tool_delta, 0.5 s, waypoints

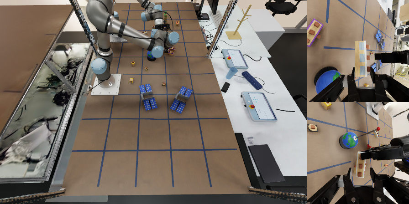R 103 784 1027, -11 73 67, 10 -66 74, 55. L 59 808 1068, 9 71 -70, 11 -71 -70, 43. Camera 991, -1 87 49, 100 1 0

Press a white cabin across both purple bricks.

R503500503497500508501 L500500500500500500460
